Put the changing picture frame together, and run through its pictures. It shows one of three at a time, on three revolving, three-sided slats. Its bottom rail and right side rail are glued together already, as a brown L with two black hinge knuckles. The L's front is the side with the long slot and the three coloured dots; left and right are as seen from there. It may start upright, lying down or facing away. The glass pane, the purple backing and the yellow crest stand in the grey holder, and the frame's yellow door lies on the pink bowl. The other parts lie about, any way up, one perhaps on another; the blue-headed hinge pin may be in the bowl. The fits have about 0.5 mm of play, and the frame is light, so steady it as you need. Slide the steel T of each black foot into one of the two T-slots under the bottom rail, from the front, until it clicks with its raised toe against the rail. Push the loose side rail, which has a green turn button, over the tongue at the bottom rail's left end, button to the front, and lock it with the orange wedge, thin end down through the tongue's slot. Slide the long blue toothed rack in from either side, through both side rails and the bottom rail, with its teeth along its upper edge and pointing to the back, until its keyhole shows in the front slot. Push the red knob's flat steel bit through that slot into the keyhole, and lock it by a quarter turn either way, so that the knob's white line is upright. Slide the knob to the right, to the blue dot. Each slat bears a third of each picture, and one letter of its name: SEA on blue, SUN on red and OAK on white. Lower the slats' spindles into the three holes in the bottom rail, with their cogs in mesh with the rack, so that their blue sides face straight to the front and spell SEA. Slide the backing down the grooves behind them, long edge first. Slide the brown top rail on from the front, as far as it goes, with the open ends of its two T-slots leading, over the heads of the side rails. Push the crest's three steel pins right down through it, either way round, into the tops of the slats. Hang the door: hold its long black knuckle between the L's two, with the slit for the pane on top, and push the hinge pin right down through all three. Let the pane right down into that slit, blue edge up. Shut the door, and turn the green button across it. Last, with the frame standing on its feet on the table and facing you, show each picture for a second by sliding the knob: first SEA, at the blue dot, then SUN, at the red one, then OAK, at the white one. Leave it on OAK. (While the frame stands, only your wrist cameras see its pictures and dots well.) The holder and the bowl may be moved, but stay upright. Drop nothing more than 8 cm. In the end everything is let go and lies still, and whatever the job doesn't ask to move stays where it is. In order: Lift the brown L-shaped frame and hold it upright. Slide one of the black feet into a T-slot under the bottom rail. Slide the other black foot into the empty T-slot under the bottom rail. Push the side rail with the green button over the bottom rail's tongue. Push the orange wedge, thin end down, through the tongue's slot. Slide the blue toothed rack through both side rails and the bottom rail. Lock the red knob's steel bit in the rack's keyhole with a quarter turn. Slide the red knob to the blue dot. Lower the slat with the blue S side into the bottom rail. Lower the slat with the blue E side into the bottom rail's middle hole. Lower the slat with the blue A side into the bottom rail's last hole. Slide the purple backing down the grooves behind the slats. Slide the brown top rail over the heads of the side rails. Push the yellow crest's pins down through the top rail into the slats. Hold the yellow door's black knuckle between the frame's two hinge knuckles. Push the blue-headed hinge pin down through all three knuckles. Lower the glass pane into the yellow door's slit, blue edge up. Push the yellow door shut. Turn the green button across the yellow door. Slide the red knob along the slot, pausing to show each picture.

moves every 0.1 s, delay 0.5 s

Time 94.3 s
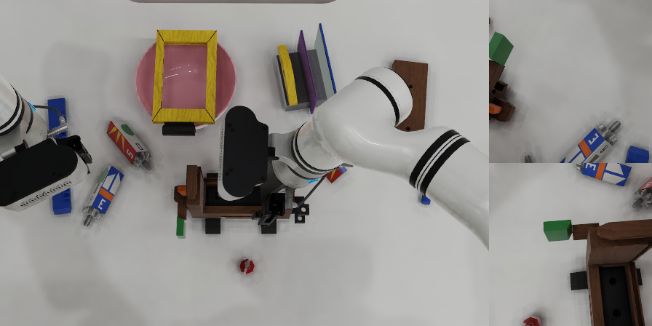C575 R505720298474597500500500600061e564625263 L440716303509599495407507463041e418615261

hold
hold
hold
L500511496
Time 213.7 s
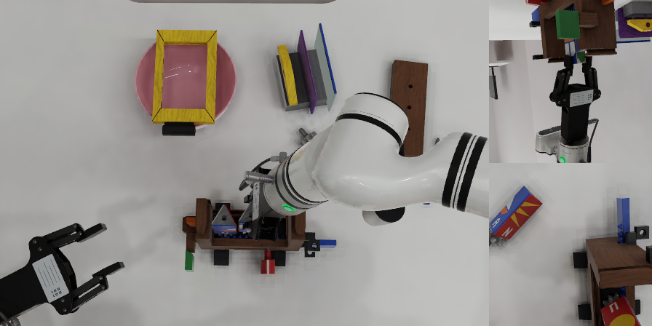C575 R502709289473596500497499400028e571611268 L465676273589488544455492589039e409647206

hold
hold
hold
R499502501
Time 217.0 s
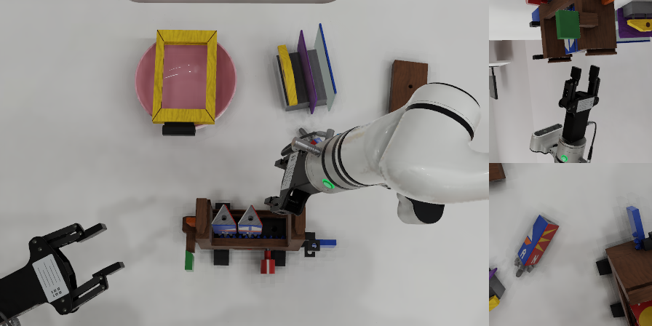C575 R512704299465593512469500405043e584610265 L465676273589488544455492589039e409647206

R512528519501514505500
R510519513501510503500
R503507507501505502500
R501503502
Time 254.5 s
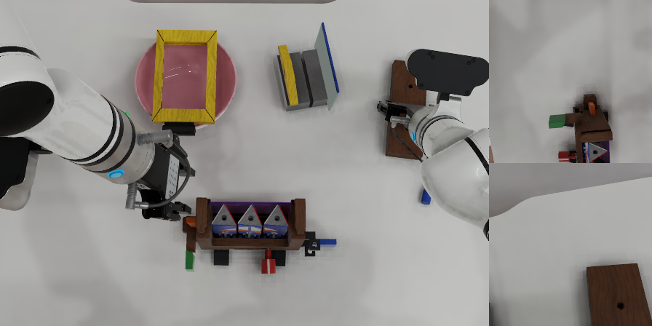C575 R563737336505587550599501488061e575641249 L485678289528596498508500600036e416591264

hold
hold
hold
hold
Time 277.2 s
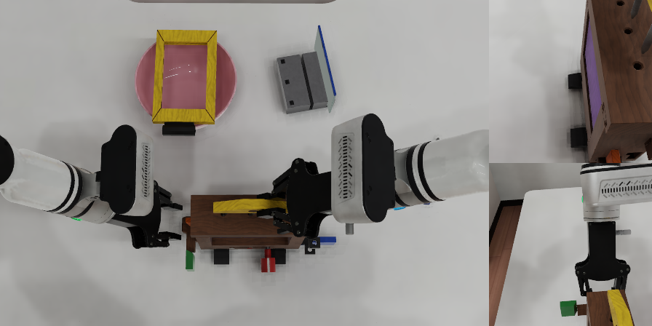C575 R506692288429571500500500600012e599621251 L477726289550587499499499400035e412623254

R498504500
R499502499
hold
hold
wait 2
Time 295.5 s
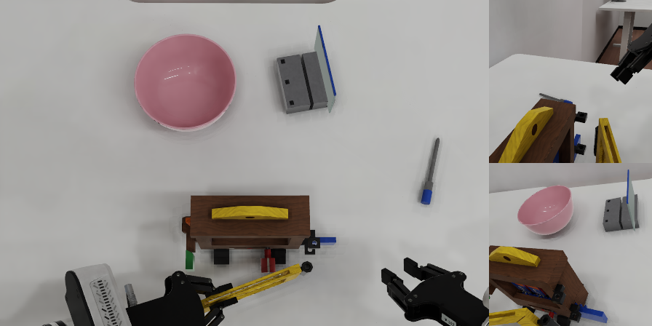C575 R549707271451572550587534536029e617620195 L498708263581551531535500407011e400639203

R522520535487514481500
R516514526491510485500
R511510518494507489500
R505506507496503495500
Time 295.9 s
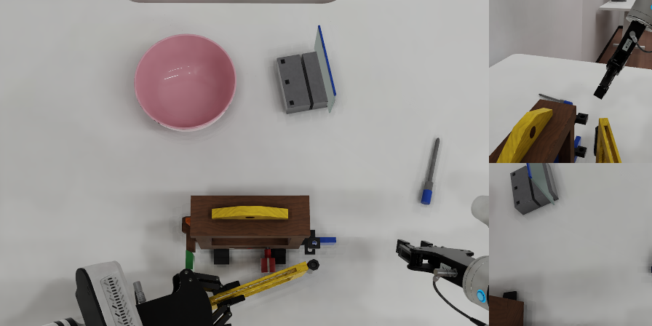C575 R558721282474590535596529497029e606638206 L500708264581550531535500406011e401640204

R501502502
R500501498
hold
hold
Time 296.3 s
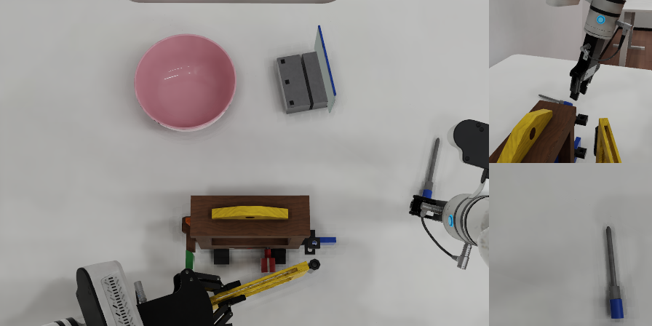C575 R567728295502597523597504475029e595644229 L500708264581550531535500406011e401640204

R500507505
R500512510500499499500
R500509509
R500508506
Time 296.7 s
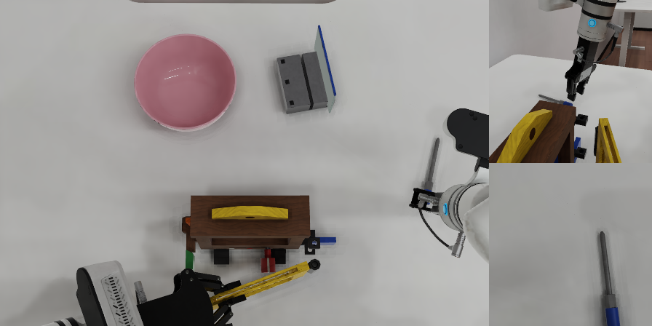C575 R568729296505598521596500473029e592643234 L500708264581550531535500406011e401640204

R501509504
R500509503500499500500
R500507503
R500507502
R499508501
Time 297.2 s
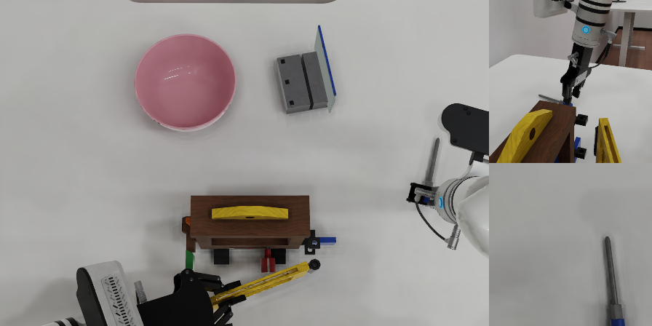C575 R568733299506598521597500474029e590644236 L500708264581550531535500406011e401640204

R499508501
R500505501
R501503501500499499489
R500503500500499500489
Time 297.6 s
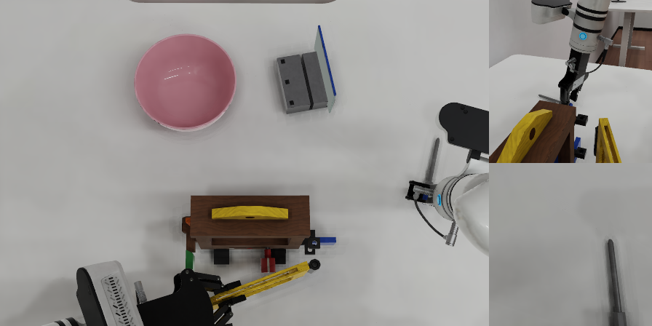C575 R568736301506598521597500475029e589644236 L500708264581550531535500406011e401640204

R499502500500500500475
R500501499500500500481
R500500499500500500489
R500500499500500500489
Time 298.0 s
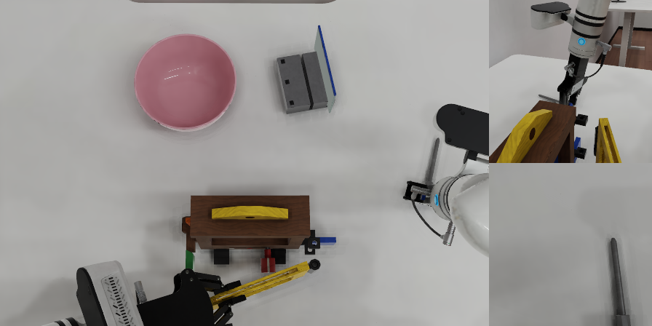C575 R568738301506598521597500475027e588644237 L500708264581550531535500406011e401640204

R501500500500500500489
hold
hold
hold
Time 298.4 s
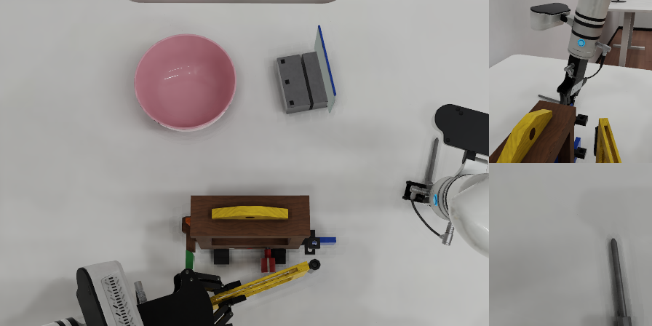C575 R568738301506598521597500475012e588644237 L500708264581550531535500406011e401640204

hold
R500491499
R499481499
R491474497496506507490
R485473495493512513490
R480471494490516518490
R476472491488518521490
R476472491488519522490
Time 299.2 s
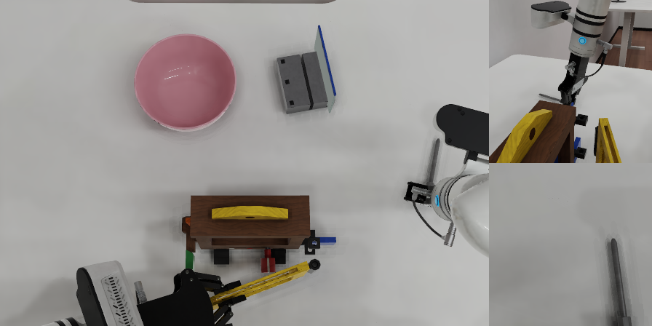C575 R568736301506598521597500475012e589644237 L500708264581550531535500406011e401640204

R476472490487520522490
R476472490487520522490
R476472490487519522490
R476472489487519522490
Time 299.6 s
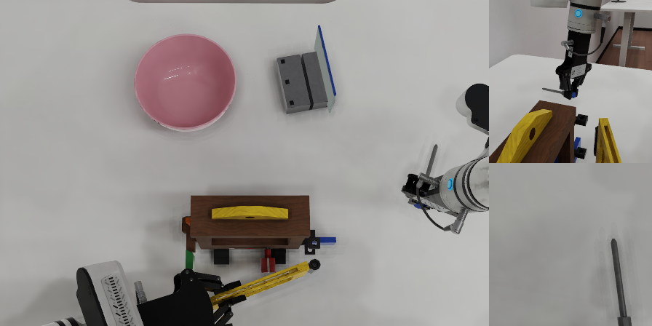C575 R561726297488599509590515458012e591641239 L500708264581550531535500406011e401640204

R477473489487519522490
R476472489487519523490
R475472489487519523490
R474472489487519523490
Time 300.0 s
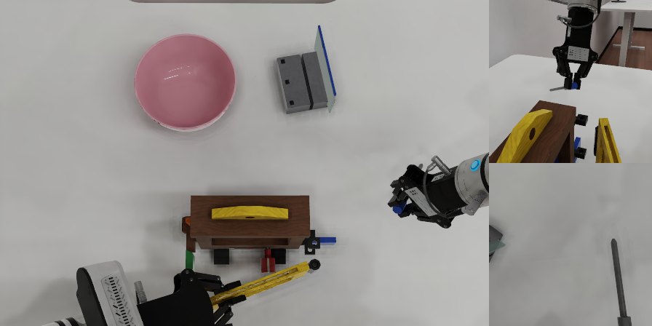C575 R551714292458591499567530432012e593639240 L500708264581550531535500406011e401640204

R474472489487519522490
R474472489487519522490
R475472489488519523490
R477473489488518522490
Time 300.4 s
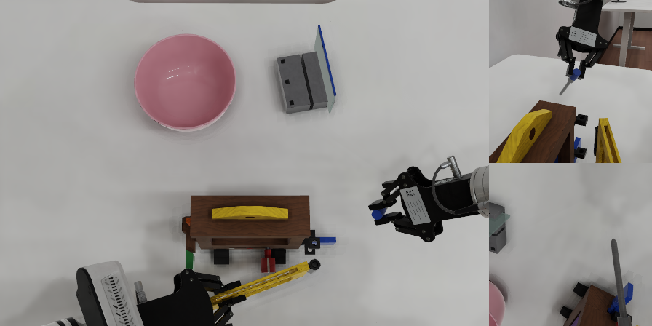C575 R541703288431573499535531412012e594641235 L500708264581550531535500406011e401640204

R478474491489517520490
R483480494493512515490
R489486496495508510490
R495493500497505505490e499501488
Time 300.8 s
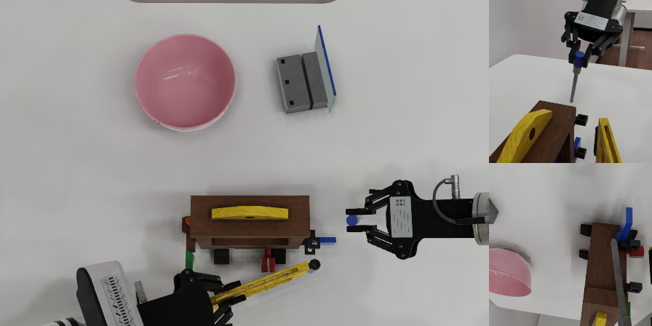C575 R531692283413548509500518402012e591648224 L500708264581550531535500406011e401640204

R498497501e503499494
hold
hold
hold
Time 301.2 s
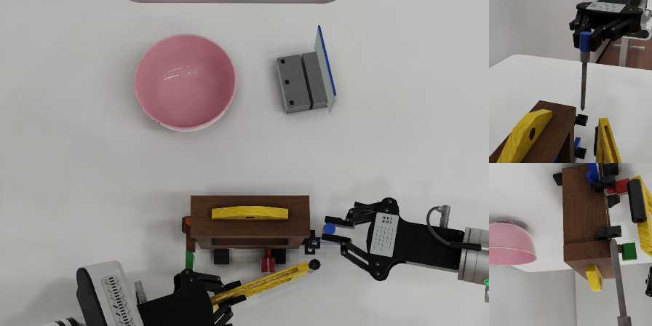C575 R523683280407528522478502403012e585653211 L500708264581550531535500406011e401640204

R500503500 L500500505
R500507500 L499500509
R499508500 L499500511501500500490
R499504500 L499500509
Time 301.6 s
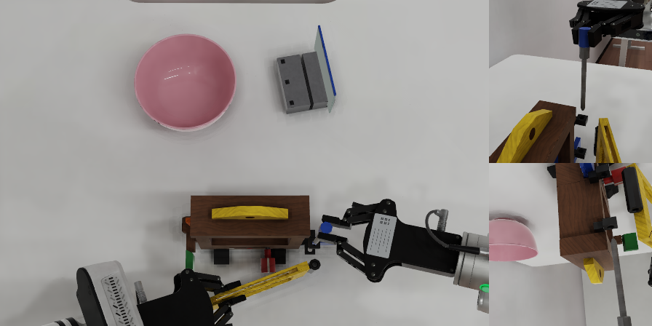C575 R522682280406526524475499403012e585654209 L500708264581550531535500406011e401640205

Re506498499 L499500508
Re507497499 L499500507
L499500508
L500500508
L499500506
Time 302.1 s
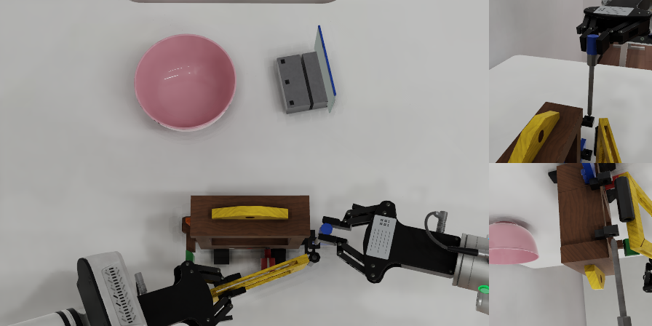C575 R522684280407526525475500403012e585654209 L500708267581550530535500406011e401641206

L500500503
hold
hold
hold
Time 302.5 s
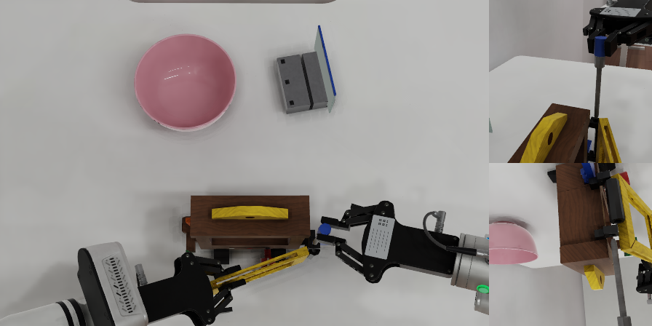C575 R522684280406526524475500403012e586653209 L500708269581550530535501406011e402641208

hold
L498500501
R499500500500500499490 L498500502500500499490
hold
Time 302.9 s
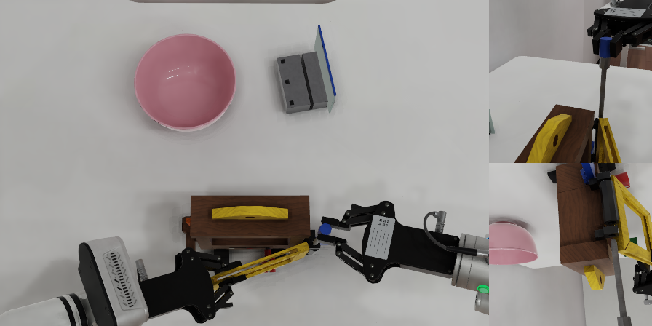C575 R522684280406526524475500403012e586653209 L500708270581550530535501406011e402641209

hold
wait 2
R500501500 L500500499
R500501500 L501500498
hold
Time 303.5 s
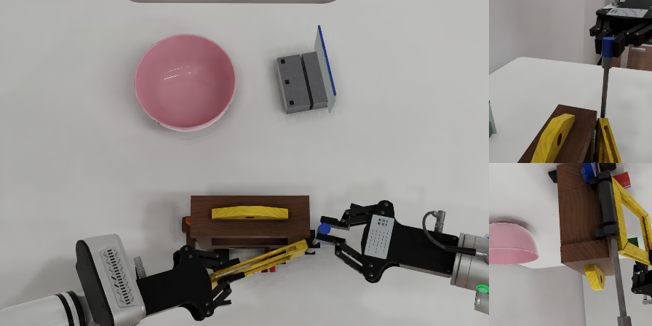C575 R522684280407526524475500403012e586653209 L500708271581549530535501406011e403642209

hold
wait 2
R501501500
R501501500500500501490
R500503500
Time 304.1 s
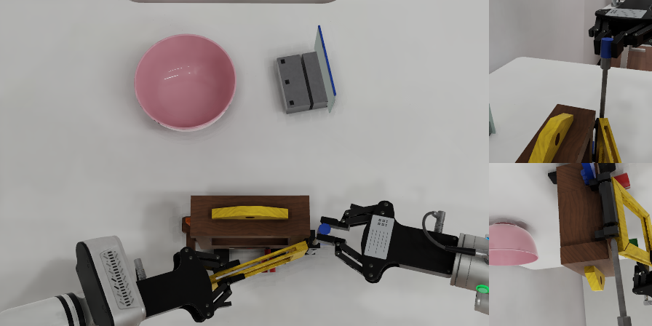C575 R522685280407526524475500403012e586653209 L500708270581549531535500406011e403642209

R500503501
R500504501
R500504501
R500505500e506497502
R500505500e506497501
R501505500
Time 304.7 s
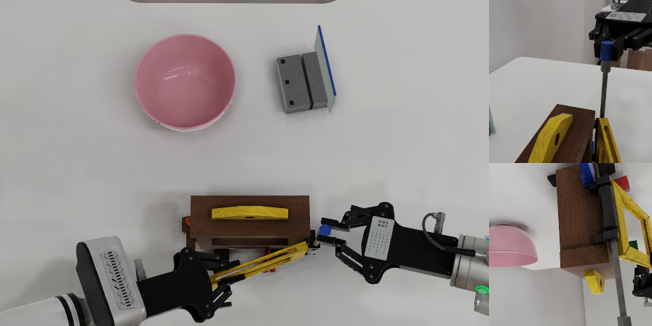C575 R522686280407526524475499403012e586653209 L500708270581549531535500406011e403642209

R501505500
R501505500
R501506500
R500506500
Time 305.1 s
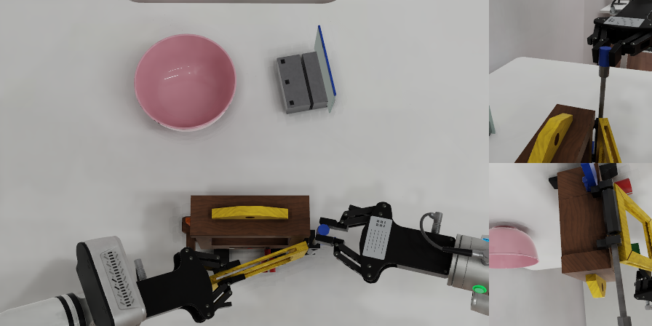C575 R522687280406526524475500403012e587653209 L500708270581549531535500406011e403642209

R500506500
R500504500
hold
hold
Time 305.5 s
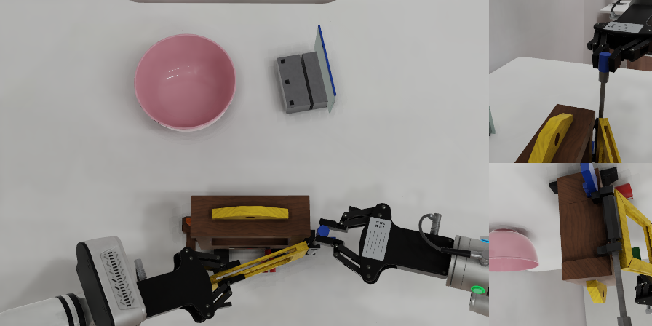C575 R522689280406526524475500403012e587652210 L500708270581549531535500406011e403642209

hold
R500505500
R500510500
R500513500
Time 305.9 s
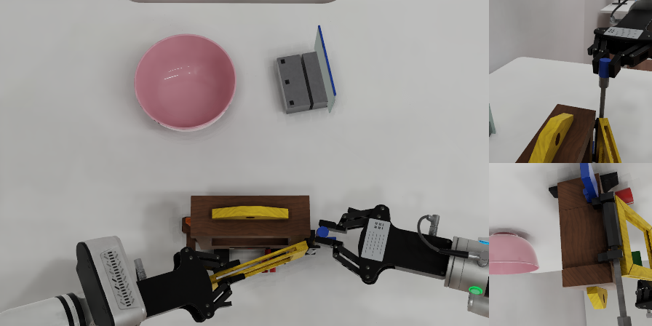C575 R522691280406526524475499403012e587653210 L500708270581549531535500406011e403642209

R500513500
R500513500
R500513500
R500512500
R501510501e504497508
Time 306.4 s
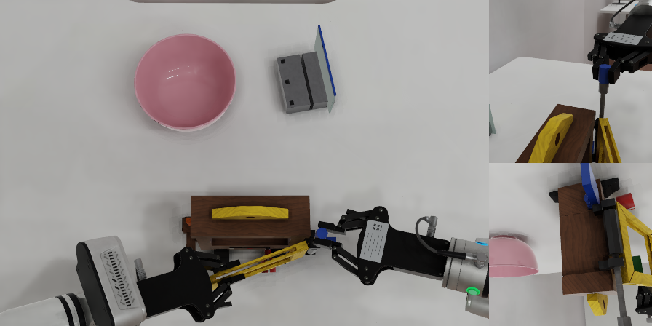C575 R522693280406526524475500403012e586653211 L500708270581549531535500406011e403642209

R501507501e505497506
R501507500
R501507500
R500506501
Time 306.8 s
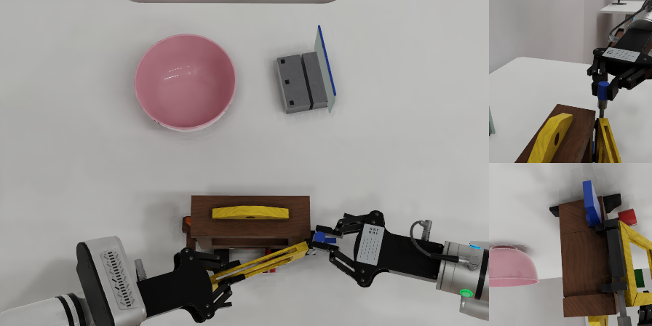C575 R522699280407526524475500403012e586653214 L500708270582549530535500406011e403642209

R500506501
R500506500
R501503501
R501502501
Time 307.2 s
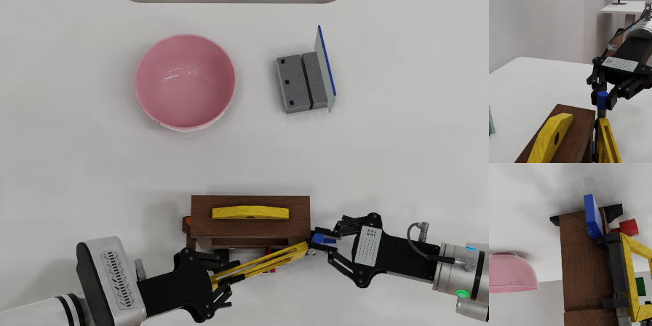C575 R522702280406526524475500403012e587652216 L500708270581549531535500406011e403642209

R501502500
R501502500
R501502501
R501502501
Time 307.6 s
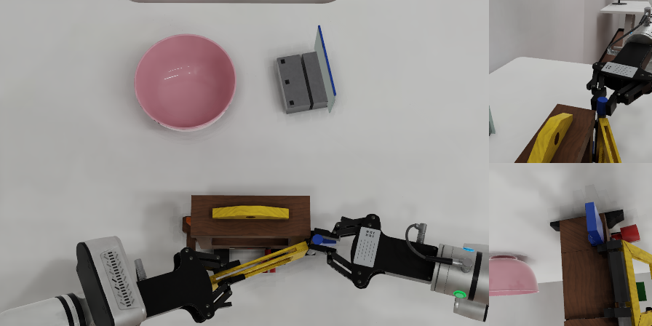C575 R522704280406525524475500403012e586652218 L500708270581549531535500406011e403642209

R501502500
R501502500
R501502500
R501502500
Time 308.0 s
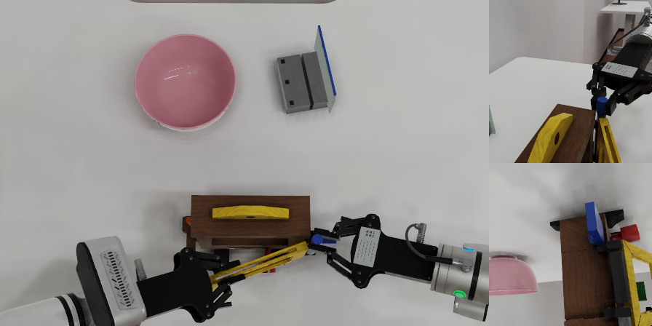C575 R522704280406525524475500403012e586652218 L500708270581549531535500406011e403642209

R501502500
R501502500
R500502500
R500502500500500500514 L500501500
R501502500500500500508 L500502500
R501501500500500500505 L500502500499499500514
R499497501 L500501500499499500509
R499498501 L500500500500500500507
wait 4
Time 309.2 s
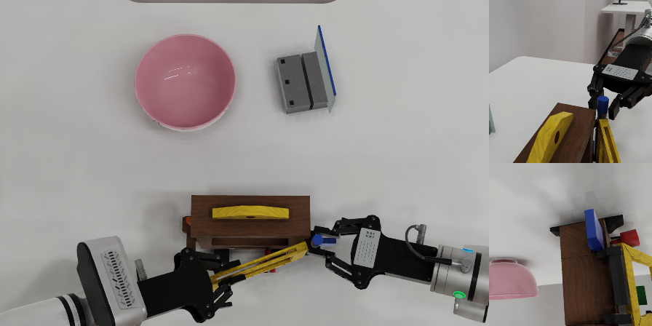C575 R522705280406526524475499403020e586652218 L500708270581549531535500406016e403642209

hold
R510497497
R519494495
R526496500503497494500 L491495497
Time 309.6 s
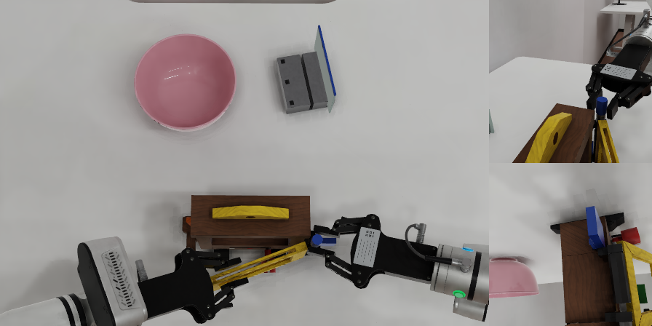C575 R522705280406525524475500403020e586652218 L500708270582549530535500406019e403642209

R526498504506493489500 L482490493
R517501514510487483500 L478488492
R508505520513483479500 L481488492
R503505525515481477500 L489493496
R504506524514482477500 L497498498
R505506524514482477500
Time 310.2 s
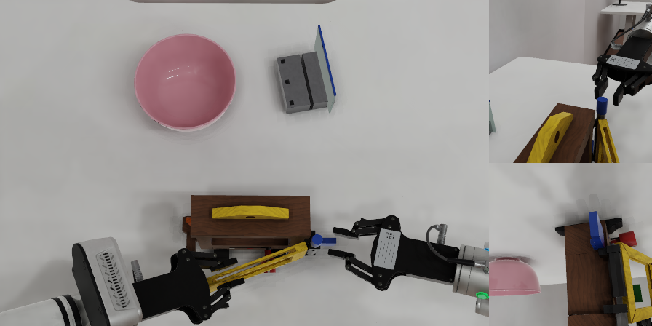C575 R529703280407529522478503403020e590650220 L498707270581549531535500406019e402641207

R505506524514482476500
R505506525515481477500
R504506526516481477500e497479530
R504506526516481478500e495480527
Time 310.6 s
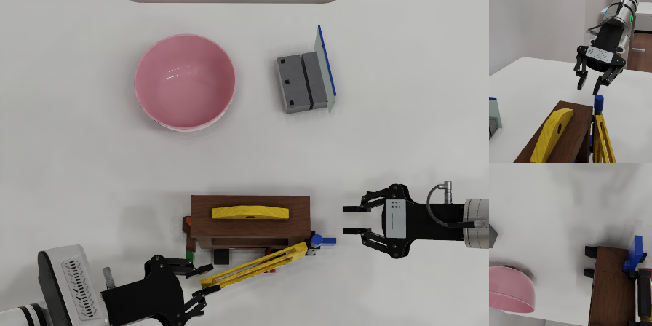C575 R533704288415552509505524403020e594644230 L492704268581549531535500406019e398637204

R503505526516480479500
R502506527517481480500
R500505527518480481500
R498506526518479482500
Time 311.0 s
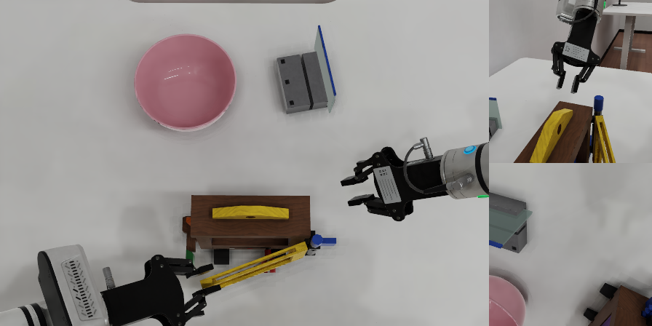C575 R535707297435576502539535415020e593637242 L492704267581549531535500406019e398637204

R497505527519479483500
R497505526519479484500
R496505526518478484500
R496506526518479484500
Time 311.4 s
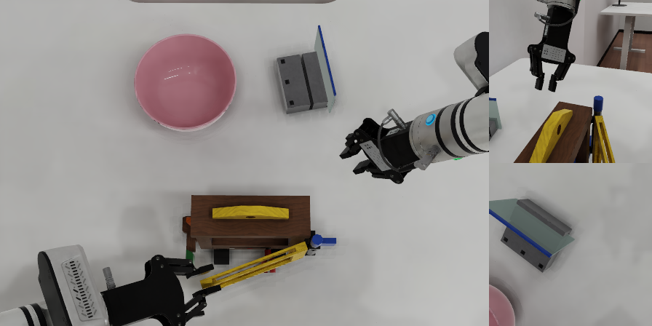C575 R536710308459591508570537438020e590630251 L492704267581549531535500406019e398637204

R496505527518479484500
R496505524517480485500
R496505524516481486500
R497505516512486489500
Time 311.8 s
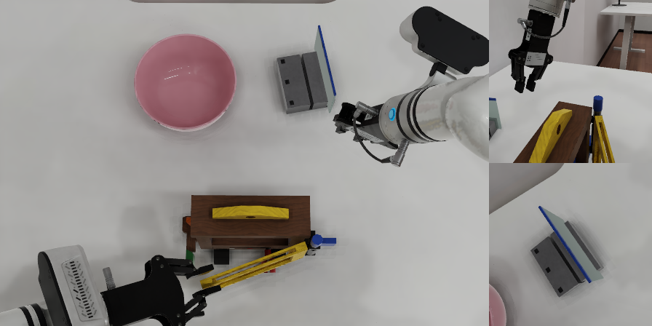C575 R536712320478595524592529472020e585629255 L492704267581549531535500406019e398637204

R498503511508491493500
R499501505504495496500
hold
hold
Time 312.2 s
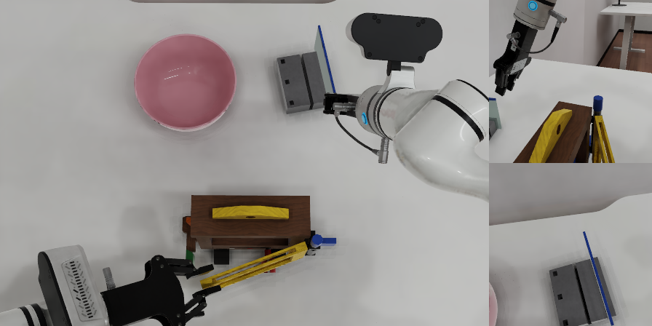C575 R535714331489590542599510505020e581629257 L492704267581549531535500406019e398637204

hold
hold
R497505506
R494509511
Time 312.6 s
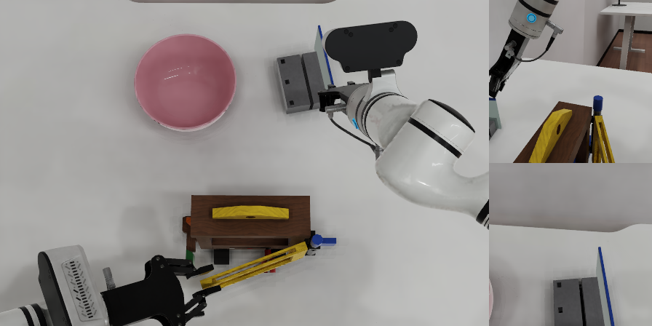C575 R534714335492586550599500517020e579630257 L492704267581549531535500406019e398637204

R495508509499500500500
R497507507
R498507507
R498507505
R498506504
R499503503
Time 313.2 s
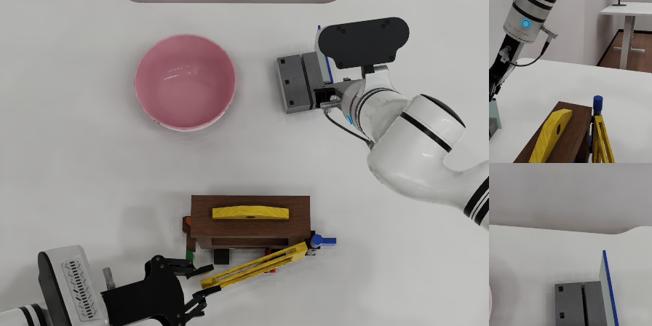C575 R533717337492586550598499518020e576630258 L492704267581549531535500406019e398637204

R499503503
R499505504
R499506504
R500504502
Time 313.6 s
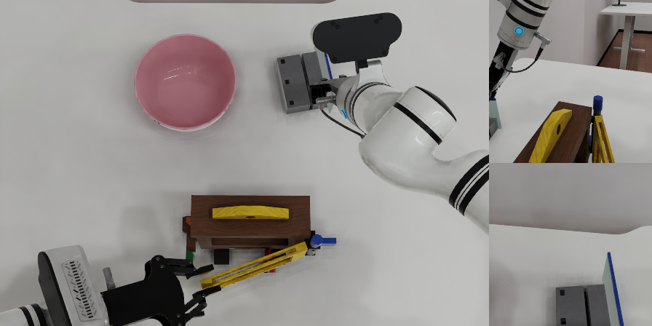C575 R532719339492587549598499518020e572631259 L492704267581549531535500406019e398637204

hold
hold
R500500501500500500480
R500500501500500500480
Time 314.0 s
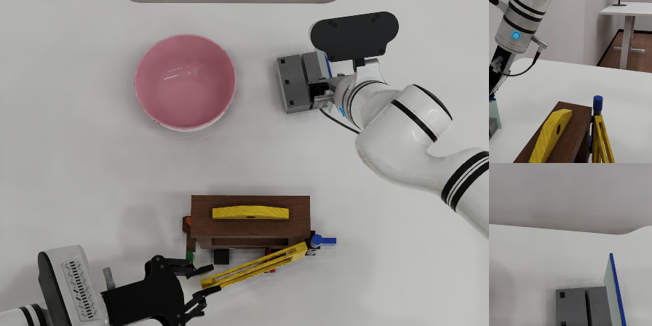C575 R532721341492587549598499518020e570631259 L492704267581549531535500406019e398637204

R499500500500500500491
hold
hold
hold
